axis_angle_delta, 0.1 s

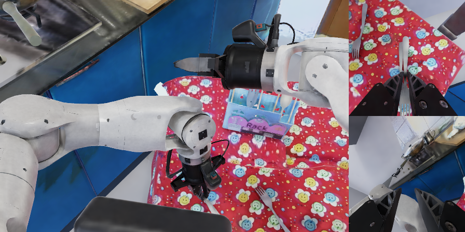R 433 30 409, 19 94 -27, 65 -33 -68, 32. L 345 -45 49, -22 -20 -95, -66 75 0, 8. Camera -15 -31 849, 60 10 -79, 17 -99 0

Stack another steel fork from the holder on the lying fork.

right position: 0.0 0.0 0.0; rotation: -0.37 0.21 0.90 0.1; gripper: 3.2
left position: 0.5 -0.2 -0.5; rotation: -0.52 0.86 -0.05 0.6; gripper: 0.1
